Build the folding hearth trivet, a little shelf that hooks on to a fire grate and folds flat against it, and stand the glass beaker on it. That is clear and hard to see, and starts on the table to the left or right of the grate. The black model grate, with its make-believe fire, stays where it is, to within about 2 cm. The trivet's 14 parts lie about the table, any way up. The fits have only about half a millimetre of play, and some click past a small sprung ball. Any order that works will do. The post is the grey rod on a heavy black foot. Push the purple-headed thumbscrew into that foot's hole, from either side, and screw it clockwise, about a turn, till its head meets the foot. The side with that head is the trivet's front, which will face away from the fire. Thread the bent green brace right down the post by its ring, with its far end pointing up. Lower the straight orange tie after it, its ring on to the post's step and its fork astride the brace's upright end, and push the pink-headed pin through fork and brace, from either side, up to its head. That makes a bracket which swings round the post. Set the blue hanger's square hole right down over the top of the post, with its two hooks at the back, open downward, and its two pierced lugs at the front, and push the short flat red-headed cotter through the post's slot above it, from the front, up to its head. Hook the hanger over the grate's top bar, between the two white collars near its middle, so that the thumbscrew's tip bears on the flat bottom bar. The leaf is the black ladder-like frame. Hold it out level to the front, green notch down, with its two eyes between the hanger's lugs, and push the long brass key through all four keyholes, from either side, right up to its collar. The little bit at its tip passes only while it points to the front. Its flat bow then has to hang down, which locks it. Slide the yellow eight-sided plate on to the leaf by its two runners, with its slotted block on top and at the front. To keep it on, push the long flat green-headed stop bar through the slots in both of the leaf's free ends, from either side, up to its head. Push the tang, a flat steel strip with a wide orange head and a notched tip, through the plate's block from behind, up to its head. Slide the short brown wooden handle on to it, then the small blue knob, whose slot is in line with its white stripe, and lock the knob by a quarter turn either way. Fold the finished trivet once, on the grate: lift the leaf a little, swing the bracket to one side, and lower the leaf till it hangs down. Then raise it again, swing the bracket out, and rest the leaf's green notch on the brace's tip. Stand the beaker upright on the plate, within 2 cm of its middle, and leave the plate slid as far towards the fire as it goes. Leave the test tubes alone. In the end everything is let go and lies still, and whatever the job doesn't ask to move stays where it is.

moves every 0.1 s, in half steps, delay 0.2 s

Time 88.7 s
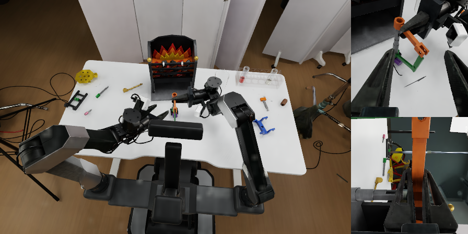C560 R500687380402499479501400501011 L491671358560530574580479444057

R496500498
R496500498
hold
hold
hold
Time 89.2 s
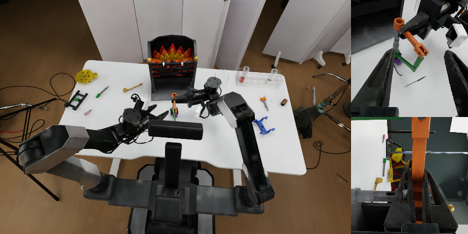C560 R500687379402499479501400500011 L491671358560530574580479444057

hold
R502502502500502500490
R504504504
R504508502
R504508502
R502512502
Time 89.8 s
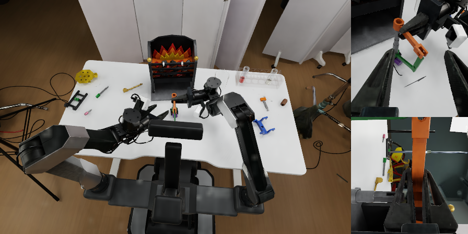C560 R500688379402499479501400500011 L491671358560530574580479444057

R502514502
R502516502
R502518500
R502512500
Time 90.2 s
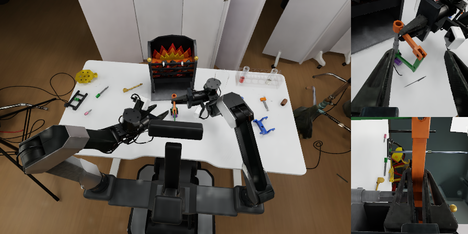C560 R500690380402499479501400500011 L491671358560530574580479444057

R502506500
R502502502
hold
hold
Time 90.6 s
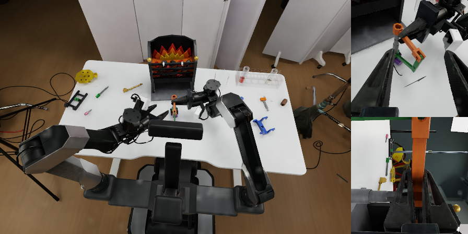C560 R500691379402499479501400500011 L491671358560530574580479444057

hold
R502510500
R500516500
R500520500
R500512498
R500512498
R500512498
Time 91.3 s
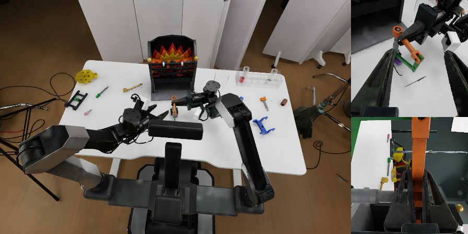C560 R500694379402499479501400500011 L491671358560530574580479444057

R500518500
R500516500
R500508500
hold
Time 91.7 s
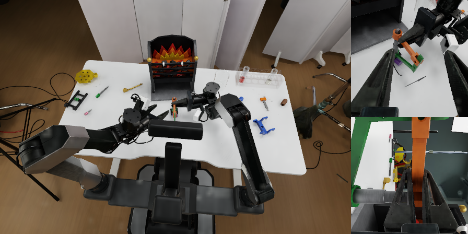C560 R500696379402499479501400500011 L491671358560530574580479444057

hold
hold
R500502500
hold
R500506500
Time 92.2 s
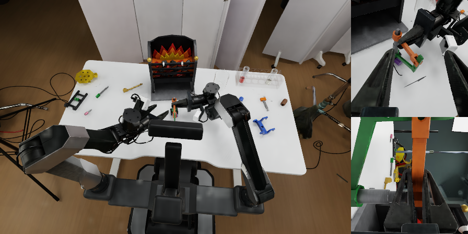C560 R500696379402499480501400500011 L491671358560530574580479444057

R500508500
R500510500
R500510500
R500508500
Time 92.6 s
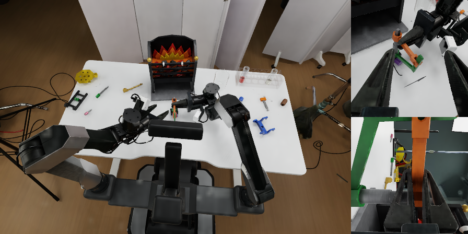C560 R500698379402499480501400500011 L491671358560530574580479444057

R500504500
hold
hold
hold
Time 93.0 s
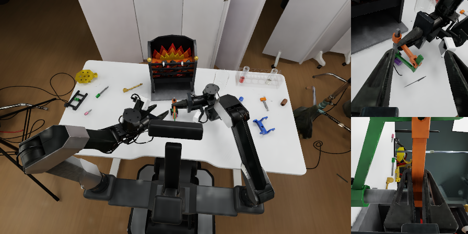C560 R500698379402499480501400500011 L491671358560530574580479444057

R500508500
R500514500
R500518500
R500516500
R500514500
R500514500
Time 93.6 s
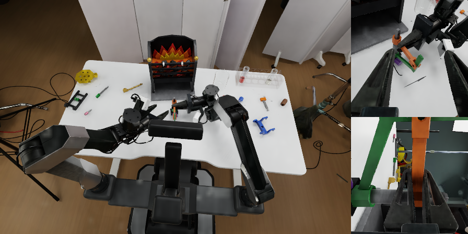C560 R500701379402499480501400500011 L491671358560530574580479444057

R500512500
R500506500
hold
hold
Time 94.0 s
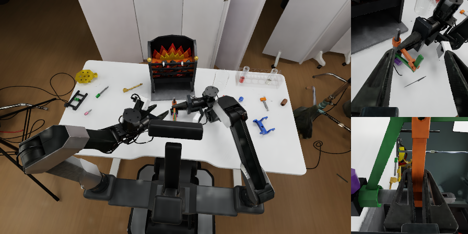C560 R500702379402499480501400500011 L491671358560530574580479444057

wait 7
R500502500500500498517
R500500500500500500517
R527496506498500500513
R555490511
R554484517492508495506 L472514506500500502500
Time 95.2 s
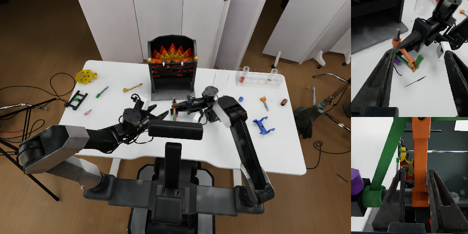C560 R502703379402499479500400501027 L491671358560530574580479444057

R537474515481514488506 L447526511500500504500
R516462503477512486510 L429534514501498506494
R508458499481510490507 L427532515500500504494
R506468499483510489500 L427532517500498504500
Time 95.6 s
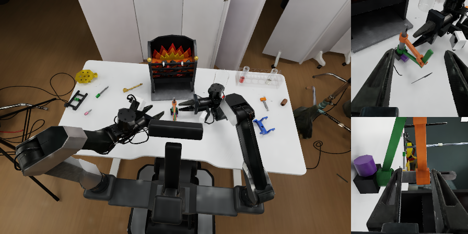C560 R508702381401504485494401513035 L483675360560531573580481443055

R506478499489506493500 L451520512
R506478499489506493507 L451522510498498504494
R506472503487508491507 L443524511500502504494
R506464503483508489500 L427532517500496504500
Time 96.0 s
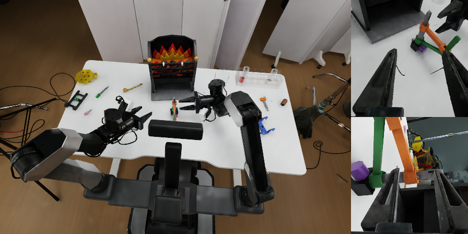C560 R509699381401510489488404527043 L471680362561533572579483441048

R504470504492506495500 L451522512
R504472504493506495507 L451524512498496504494
R506474501487508491507 L445530513498500504494
R508470501481510490500 L427538517497498506500
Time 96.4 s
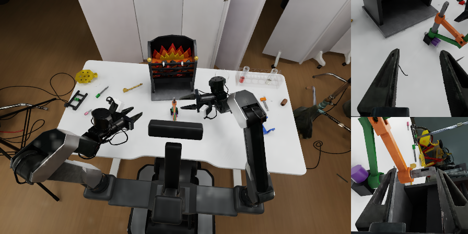C560 R510695381401515493484409538049 L461684364560533573579486441042

R506468501492506495500 L449528513496496504500
R504472502491506493507 L447524515498494502494
R506474501487508489507 L443528513498500504494
R506468501485508489500 L427538517496496504500
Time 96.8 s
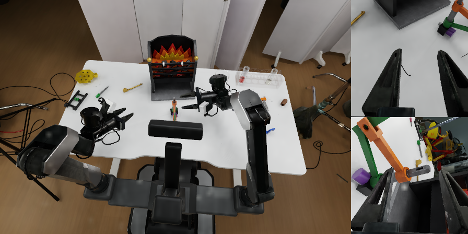C560 R510693381402519495481414548054 L452689366560535572579488440038

R502468502493506495500 L451524512
R502472502492506495500 L449526513496496502494
R504474498485506491500 L443526513500500504494
R504468498483508489500 L426534521496496502500
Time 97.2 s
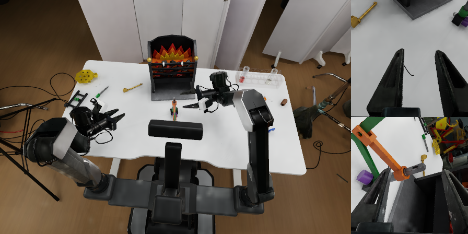C560 R511689382403526498478422559058 L440694368559537572579491440031

R502470500493506495500 L451524514
R502472500493504495500 L449522515498496502500
R504474498485506489500 L443526513
R504468500483508489500 L427534517498496502500
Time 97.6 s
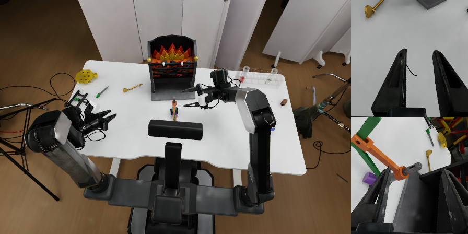C560 R512686382405532499476431568058 L430699370558539572579494440030

R502470498493506495500 L451524512
R502472498493504495500 L451522512496498500500
R502474496485506491500 L443526513498502504500
R502470500483508489500 L425532519
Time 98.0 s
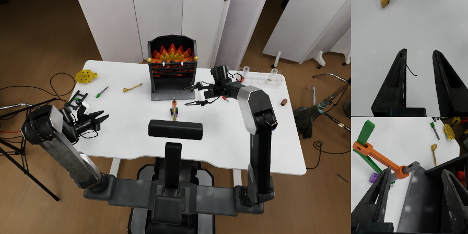C560 R513683382407537500476440577058 L420704372557541571579495440030

R502476498491504493500 L451520512
R502480498495502494500 L451522512498496500500
R502482498491504493500 L443526513500500504500
R500480500489506493500 L429534516498500504500
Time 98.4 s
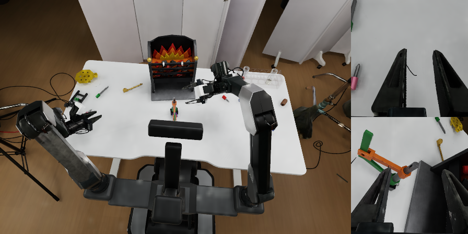C560 R514680382410543500476449583058 L409709374556542572580497440030

R500484500494504497500 L453522510
R500490498 L453520512
R500494498 L449524511500500502500
R500494498 L441526513
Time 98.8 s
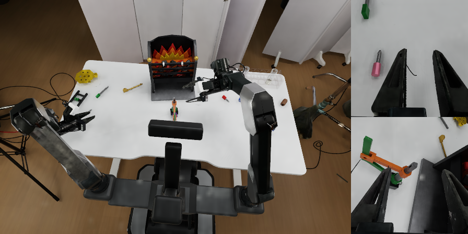C560 R514678382411545500477453585058 L399714376555544571579499439030

R500494498 L453522510500498502500
R500494498 L471512509
R500494498 L478512506
R500496498 L478512506498500500500
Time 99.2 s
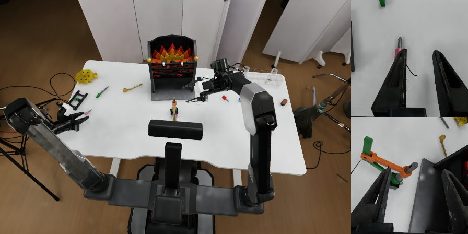C560 R514678382411545500477454586058 L391717378554545572580500440030

L476512504
L480510504500500502500
L482510504
L484510503
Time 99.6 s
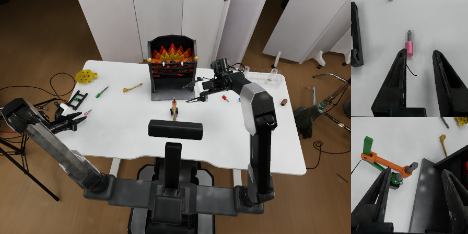C560 R514678382411545500477454586058 L388719379553545571580501440030

L484508503
L484508503498500502500
L488506503
L494504503
